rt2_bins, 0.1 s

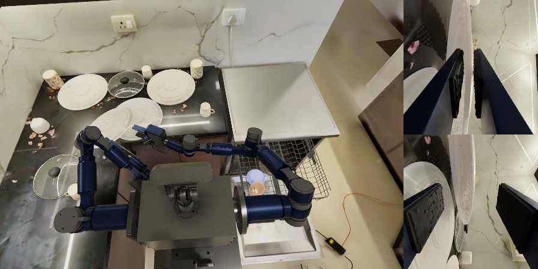R 454 260 106, 50 87 -8, 8 4 100, 50. L 412 409 93, 65 75 -11, -10 23 97, 8. Camera -167 -45 1032, 53 -2 -85, -6 -100 -1

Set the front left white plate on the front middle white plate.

0 128 128 128 128 128 128 107 128 128 127 129 127 128 255
